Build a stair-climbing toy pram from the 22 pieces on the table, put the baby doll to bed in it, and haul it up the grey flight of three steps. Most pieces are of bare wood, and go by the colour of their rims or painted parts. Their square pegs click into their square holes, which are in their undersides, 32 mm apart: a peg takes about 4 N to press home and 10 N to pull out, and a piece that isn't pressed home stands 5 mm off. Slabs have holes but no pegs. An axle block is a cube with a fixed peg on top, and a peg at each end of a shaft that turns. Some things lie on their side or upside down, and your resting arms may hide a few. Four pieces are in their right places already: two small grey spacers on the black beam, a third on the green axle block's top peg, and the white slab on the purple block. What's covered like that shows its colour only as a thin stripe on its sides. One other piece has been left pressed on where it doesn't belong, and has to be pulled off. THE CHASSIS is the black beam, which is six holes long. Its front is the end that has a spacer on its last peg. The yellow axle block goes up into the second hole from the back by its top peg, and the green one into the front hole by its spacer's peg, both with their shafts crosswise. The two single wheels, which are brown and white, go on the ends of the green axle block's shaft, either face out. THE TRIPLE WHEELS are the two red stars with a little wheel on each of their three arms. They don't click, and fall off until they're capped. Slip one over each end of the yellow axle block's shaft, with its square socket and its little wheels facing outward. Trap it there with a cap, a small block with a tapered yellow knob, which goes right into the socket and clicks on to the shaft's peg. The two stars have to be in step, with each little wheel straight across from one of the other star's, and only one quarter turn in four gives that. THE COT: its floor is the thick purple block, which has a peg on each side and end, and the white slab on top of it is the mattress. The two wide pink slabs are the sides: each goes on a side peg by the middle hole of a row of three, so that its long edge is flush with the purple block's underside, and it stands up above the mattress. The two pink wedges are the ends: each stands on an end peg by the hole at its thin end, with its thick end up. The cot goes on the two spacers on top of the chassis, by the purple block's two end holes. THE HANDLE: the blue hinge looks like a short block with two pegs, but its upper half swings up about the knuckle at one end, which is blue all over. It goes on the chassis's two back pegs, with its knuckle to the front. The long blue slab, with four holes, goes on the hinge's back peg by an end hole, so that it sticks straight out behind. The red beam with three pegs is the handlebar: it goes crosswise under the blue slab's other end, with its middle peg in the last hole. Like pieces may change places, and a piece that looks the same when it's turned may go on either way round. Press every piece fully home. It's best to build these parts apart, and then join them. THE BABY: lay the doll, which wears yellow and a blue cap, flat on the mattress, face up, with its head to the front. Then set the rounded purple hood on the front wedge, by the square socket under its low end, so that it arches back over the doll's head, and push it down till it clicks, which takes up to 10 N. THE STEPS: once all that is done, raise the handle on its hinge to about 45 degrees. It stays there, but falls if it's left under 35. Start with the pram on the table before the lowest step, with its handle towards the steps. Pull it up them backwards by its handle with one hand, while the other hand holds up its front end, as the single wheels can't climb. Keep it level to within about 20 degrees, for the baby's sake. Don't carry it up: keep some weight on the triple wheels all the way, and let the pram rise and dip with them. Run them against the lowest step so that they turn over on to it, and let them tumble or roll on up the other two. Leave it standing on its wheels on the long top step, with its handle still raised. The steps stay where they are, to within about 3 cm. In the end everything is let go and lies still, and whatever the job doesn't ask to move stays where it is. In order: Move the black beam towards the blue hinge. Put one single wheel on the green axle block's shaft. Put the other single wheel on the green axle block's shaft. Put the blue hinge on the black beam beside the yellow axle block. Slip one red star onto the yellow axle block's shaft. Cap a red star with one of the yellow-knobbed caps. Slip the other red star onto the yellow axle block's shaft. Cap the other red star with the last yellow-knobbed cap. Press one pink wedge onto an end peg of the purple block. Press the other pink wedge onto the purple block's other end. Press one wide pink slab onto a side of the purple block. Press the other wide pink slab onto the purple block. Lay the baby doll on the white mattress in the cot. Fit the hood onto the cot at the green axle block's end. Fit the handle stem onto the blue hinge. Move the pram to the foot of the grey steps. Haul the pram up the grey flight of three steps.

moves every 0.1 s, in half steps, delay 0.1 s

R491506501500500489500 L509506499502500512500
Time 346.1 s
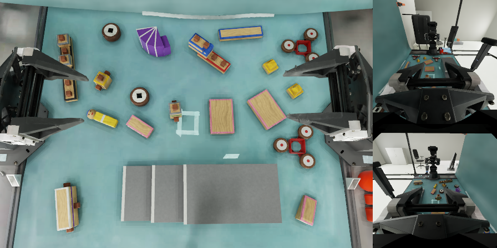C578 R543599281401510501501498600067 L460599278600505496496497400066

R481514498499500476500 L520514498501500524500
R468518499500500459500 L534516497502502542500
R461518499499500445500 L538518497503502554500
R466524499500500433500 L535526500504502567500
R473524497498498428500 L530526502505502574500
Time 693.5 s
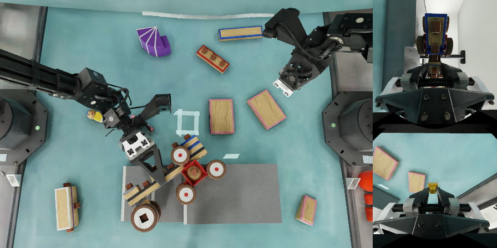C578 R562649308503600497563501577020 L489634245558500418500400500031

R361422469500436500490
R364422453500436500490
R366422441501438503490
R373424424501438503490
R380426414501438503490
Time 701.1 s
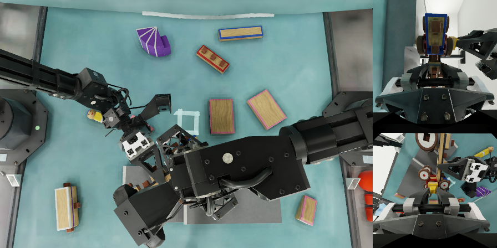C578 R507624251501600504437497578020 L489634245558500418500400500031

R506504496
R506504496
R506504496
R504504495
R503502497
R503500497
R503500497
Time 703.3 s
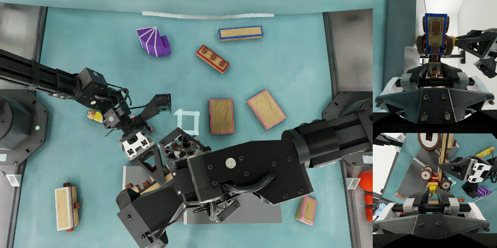C578 R508624250501600505437497578020 L489634245558500418500400500031

R503496499
R503496499
R502502501503500499490
R501506503502502496490
R502506501
R500506500
R497508501
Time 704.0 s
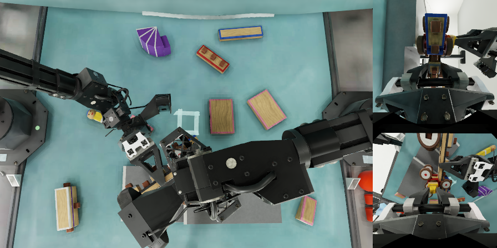C578 R508624251502600506437497578020 L489634245558500418500400500031

R498506499
R497506501
R498506499
R497506501
R498506499
R498506499
R498506499
R498506499
R498506499
R498506499
R497506501
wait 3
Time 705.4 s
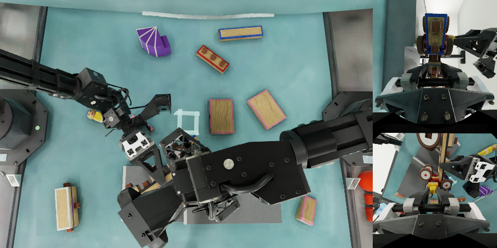C578 R508625251503600506438497578020 L489634245558500418500400500031

hold
R496494498500498504490
R497488497499498506490
R497488497
R501490498
R501492498
R503492497
R503490497
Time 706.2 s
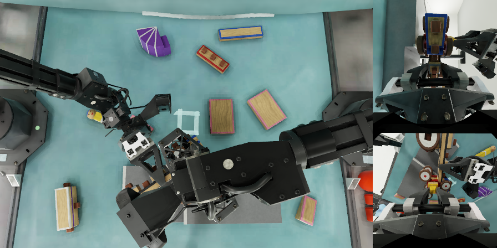C578 R507625250501600505438497578020 L489634245558500418500400500031

R505492498
R504494502
R506498502501500498490
R506498502
R506496501
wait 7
R500496500
hold
R501496498
R503496499501498503490
R502496496
R502498496
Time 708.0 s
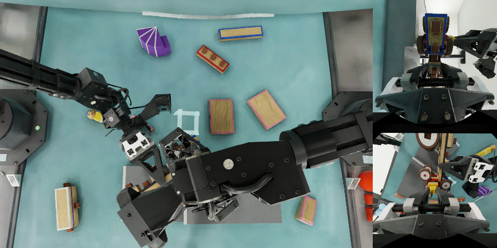C578 R508625251502600506438496578020 L489634245558500418500400500031

R504500495
R504504495
R504502495
R502502494
R503506497501500498490
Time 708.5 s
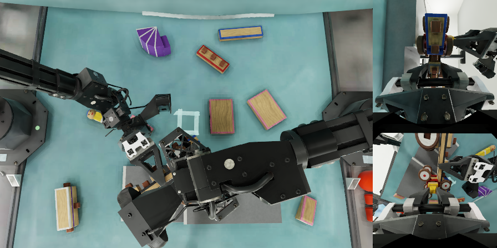C578 R507625251501600506437496578020 L489634245558500418501400500031

R504508500
R503506497
R503508499
R503506497
R503506497
R503506497
R503506499
R503504499
R503504499
R503504499
R503504497
R503504499
R502504496
R502504496
R503504497
R503506499
R503504499
R501504498496504494490
R500504496493508491490
R497504497492498492490
R493506501495488496490
